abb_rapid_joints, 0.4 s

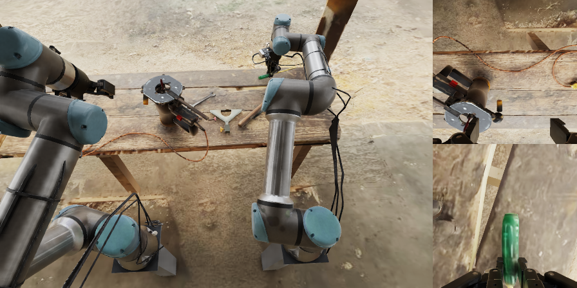R joints 80 -27 35 -98 -90 62, 877 -326 38, 1 0 -100, 95 31 0, 21. L joints 72 -127 112 -102 -83 -15, 368 363 412, 47 -2 -88, 1 100 -2, 88. Camera -170 20 947, 54 -2 -84, -4 -100 0
T_ROB_R: MoveAbsJ [79.9,-26.9,34.8,-97.8,-90.0,61.9], vmax, fine, tool0;
T_ROB_R: g_MoveTo 21.4;
T_ROB_L: MoveAbsJ [72.2,-127.0,112.1,-102.4,-82.8,-15.3], vmax, fine, tool0;
T_ROB_L: g_MoveTo 87.6;

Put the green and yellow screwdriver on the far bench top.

T_ROB_R: MoveAbsJ [79.9,-26.5,35.3,-98.6,-90.0,61.9], vmax, fine, tool0;
T_ROB_R: g_MoveTo 0.3;
